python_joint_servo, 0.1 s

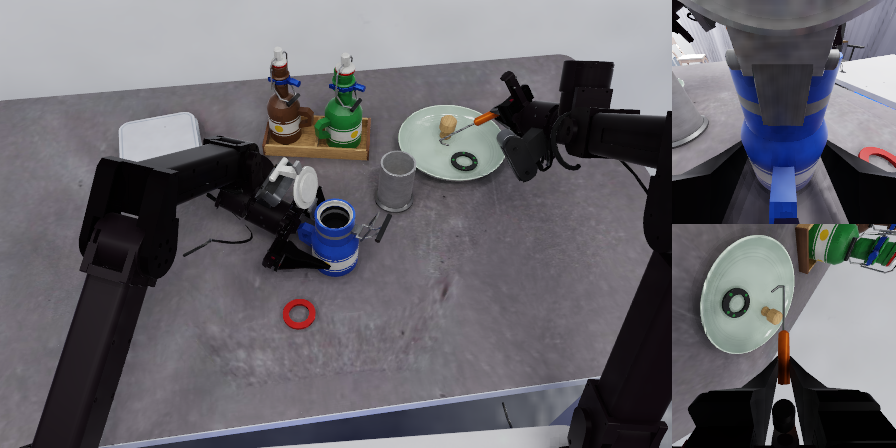R joints -9 109 72 4 -25 -130, 531 -324 131, 80 29 -53, 32 53 78, 14. L joints -23 150 116 -68 71 105, 356 -24 34, -45 -84 -30, -88 47 0, 74. Camera -117 14 717, 60 -6 -80, -10 -100 0
right.servo_j([-0.164, 1.911, 1.250, 0.068, -0.437, -2.264])
right.gripper.move(0.014)
left.servo_j([-0.404, 2.613, 2.022, -1.194, 1.237, 1.825])
left.gripper.move(0.074)

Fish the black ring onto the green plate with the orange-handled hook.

right.servo_j([-0.179, 1.846, 1.214, -0.095, -0.412, -2.096])
right.gripper.move(0.000)
left.gripper.move(0.032)
